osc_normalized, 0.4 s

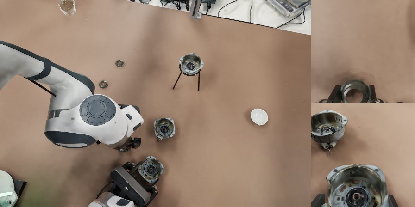R 191 36 25, 66 -38 -65, -50 -87 0, 77. L 257 147 27, -1 -2 -100, 15 -99 2, 39. Camera 147 1 757, 38 9 -92, 25 -97 0

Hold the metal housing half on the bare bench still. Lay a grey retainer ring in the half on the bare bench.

[0.000, 0.000, 0.000, 0.000, 0.000, 0.000, -0.45, -0.007, -0.519, 0.151, 0.001, -0.006, -0.625, 1.00]
